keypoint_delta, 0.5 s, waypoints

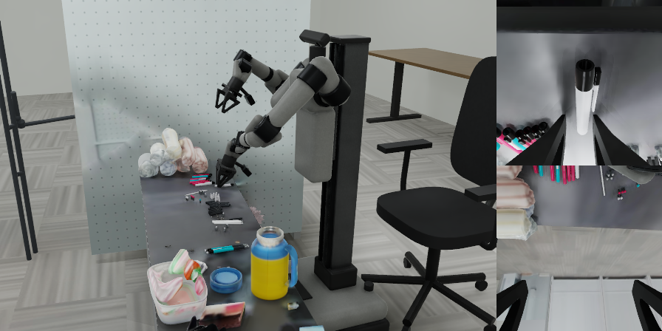R -110 497 2040, -53 83 -20, 33 -2 -94, 89. L -121 812 2001, -38 92 -4, 22 5 -97, 22. Camera 826, 0 34 94, 100 0 0

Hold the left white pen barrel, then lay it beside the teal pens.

L500502499498500511503501489
